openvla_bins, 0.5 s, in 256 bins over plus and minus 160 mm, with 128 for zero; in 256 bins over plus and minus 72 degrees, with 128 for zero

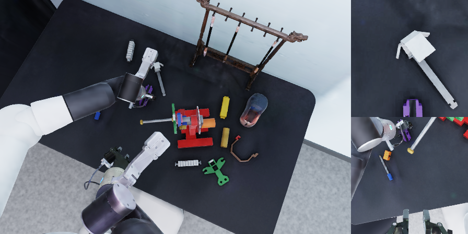R -148 105 717, -9 -25 96, 64 73 25, 21. L -122 -89 1061, 8 -1 100, 94 34 -7, 50. Camera 1029, 0 -24 -97

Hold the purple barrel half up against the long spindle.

128 128 128 128 128 128 77 128 128 128 128 128 128 189
